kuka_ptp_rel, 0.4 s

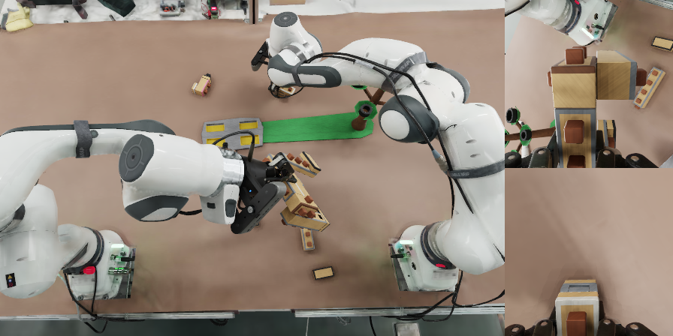R joints 28 56 10 -69 -12 125 -19, 616 -85 17, 0 -1 -100, 87 -49 1, 31. L joints -78 -20 -4 -142 -6 167 71, 104 -51 394, 12 -64 -76, -51 61 -60, 31. Camera -94 18 1032, 35 1 -94, -1 -100 -1

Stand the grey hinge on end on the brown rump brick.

R: PTP_REL {A1 -0.26, A2 -2.09, A3 0.32, A4 -0.68, A5 0.58, A6 -1.61, A7 -0.15}
R: GRIP(0.2)
L: GRIP(0.4)
